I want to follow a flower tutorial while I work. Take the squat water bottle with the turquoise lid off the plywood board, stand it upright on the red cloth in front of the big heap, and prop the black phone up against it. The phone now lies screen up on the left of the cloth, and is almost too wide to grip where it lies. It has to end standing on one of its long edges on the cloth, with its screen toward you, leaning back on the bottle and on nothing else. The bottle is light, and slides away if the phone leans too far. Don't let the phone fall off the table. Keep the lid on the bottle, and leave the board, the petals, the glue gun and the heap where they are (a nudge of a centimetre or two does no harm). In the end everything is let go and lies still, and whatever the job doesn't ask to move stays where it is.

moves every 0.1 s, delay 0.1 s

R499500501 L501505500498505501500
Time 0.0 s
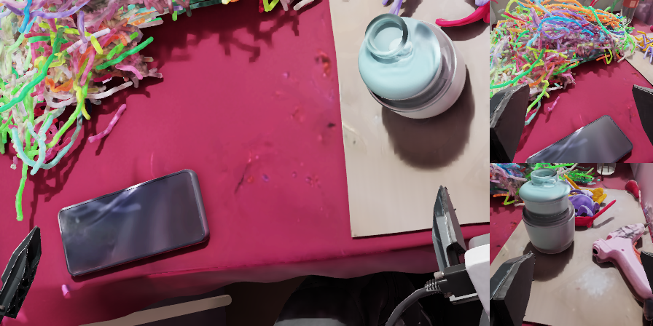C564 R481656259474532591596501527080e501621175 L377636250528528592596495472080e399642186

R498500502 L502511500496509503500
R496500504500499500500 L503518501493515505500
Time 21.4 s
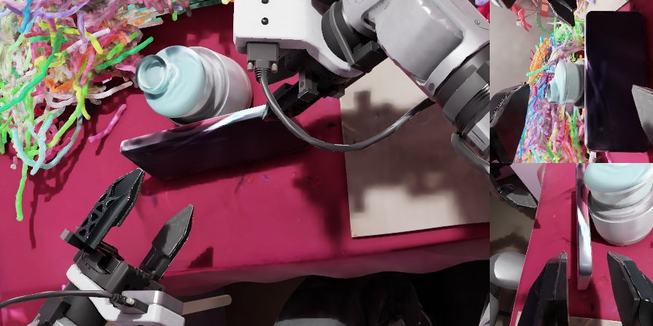C564 R430659276418547467483536592029e495630254 L408654256549527583507593465080e396633177

hold
hold
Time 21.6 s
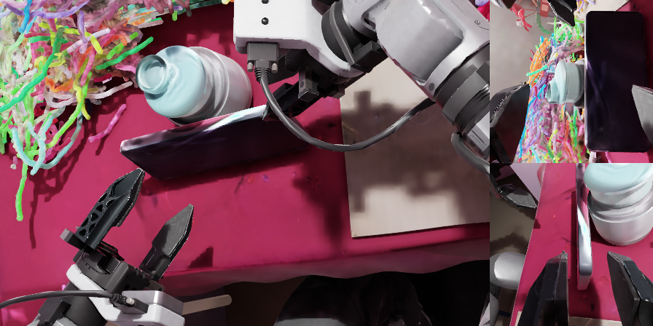C564 R430659276418547467484536592029e495630254 L408654256549527583507593465080e396633177

hold
hold
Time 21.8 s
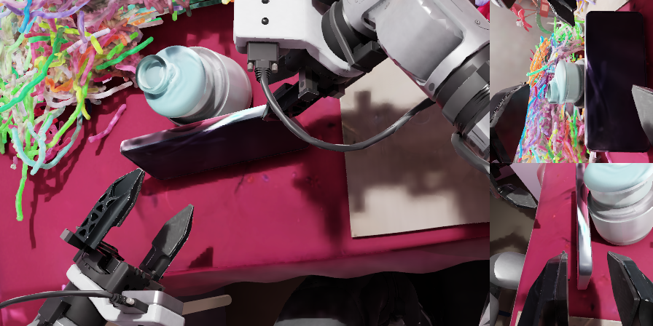C564 R430659276418547467484536592029e495630254 L408654256549527583507593465080e396633177

hold
hold
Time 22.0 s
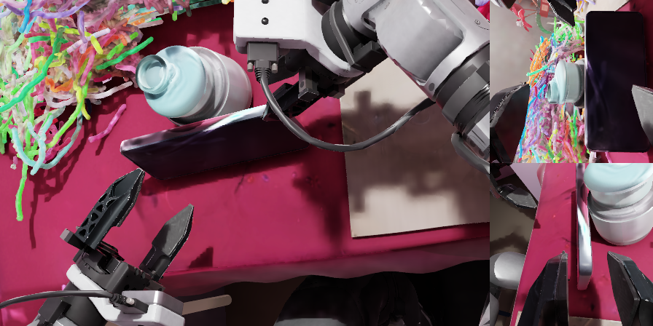C564 R430659276418547467484536592029e495630254 L408654256549527583507593465080e396633177

hold
hold
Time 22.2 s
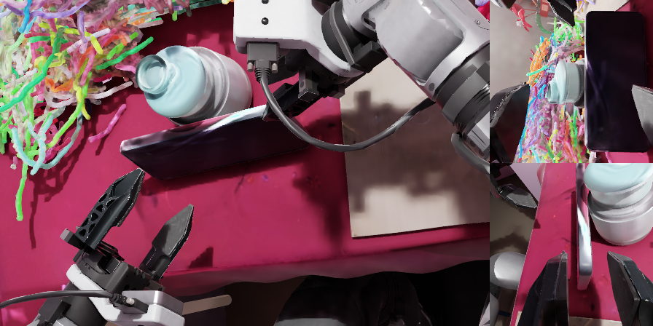C564 R430659276418547467483536592029e495630254 L408654256549527583507593465080e396633177

hold
hold
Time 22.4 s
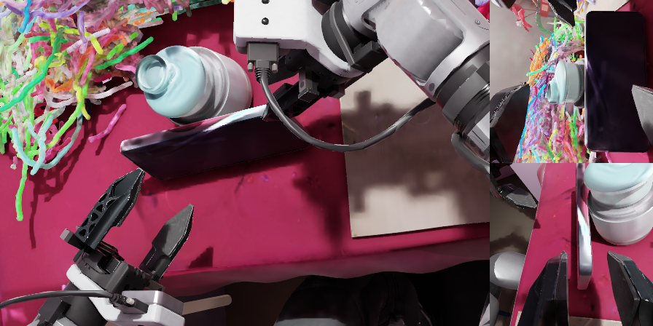C564 R430659276418547467484536592029e495630254 L408654256549527583507593465080e396633177

done
